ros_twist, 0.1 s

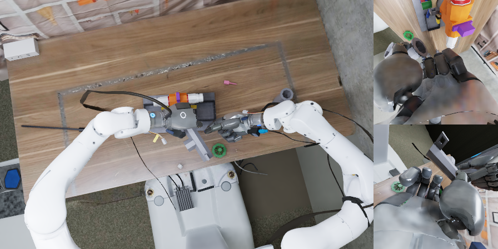R 423 -89 266, -33 94 -12, -15 7 99, 58, tips -57 -125 241, -55 -197 241, -11 -127 172, 11 -127 167, 23 -134 139. L 451 -22 267, 5 -6 -100, 36 -93 7, 36, tips -74 142 220, -75 192 222, -32 148 127, -13 151 125, 2 166 111. Camera 290 20 1384, 16 -3 -99, -21 -98 0

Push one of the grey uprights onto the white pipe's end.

right_twist: {linear: {x: -0.022, y: 0.029, z: -0.005}, angular: {x: 0.03, y: 0.01, z: 0.03}}
right_gripper: {position: 0.060}
right_thumb: {thumb_x: 0.000, thumb_y: 0.000, thumb_z: 0.000}
right_index: {index_x: 0.000, index_y: 0.000, index_z: 0.000}
right_middle: {middle_x: 0.000, middle_y: 0.000, middle_z: 0.000}
right_ring: {ring_x: 0.000, ring_y: 0.000, ring_z: 0.000}
right_little: {little_x: 0.000, little_y: 0.000, little_z: 0.000}
left_twist: {linear: {x: 0.000, y: 0.000, z: 0.000}, angular: {x: 0.00, y: 0.00, z: 0.00}}
left_gripper: {position: 0.000}
left_thumb: {thumb_x: 0.000, thumb_y: 0.000, thumb_z: 0.000}
left_index: {index_x: 0.000, index_y: 0.000, index_z: 0.000}
left_middle: {middle_x: 0.000, middle_y: 0.000, middle_z: 0.000}
left_ring: {ring_x: 0.000, ring_y: 0.000, ring_z: 0.000}
left_little: {little_x: 0.000, little_y: 0.000, little_z: 0.000}
